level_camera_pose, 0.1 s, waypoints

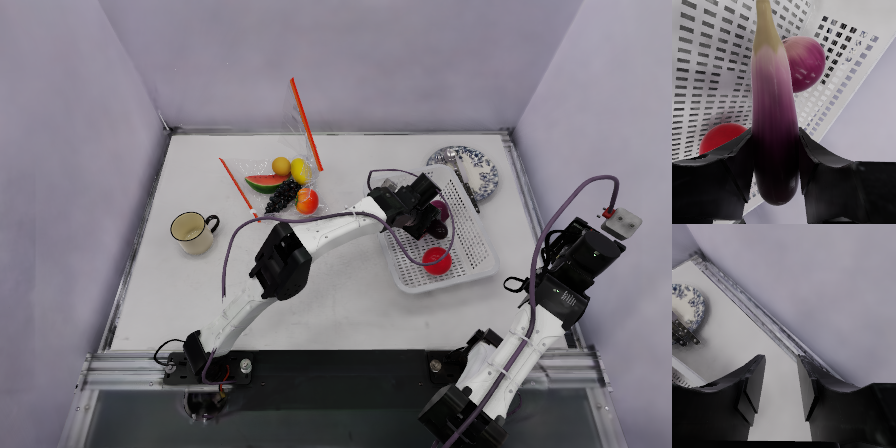R 492 698 361, 66 35 67, 71 0 -70, 34. L 234 842 512, 42 78 46, 55 -62 56, 41. Camera 944, -1 86 52, 100 1 0
R623674340566535567571500430034 L558711378542578546555438556041

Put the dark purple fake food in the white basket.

L562715378544578545556437554000
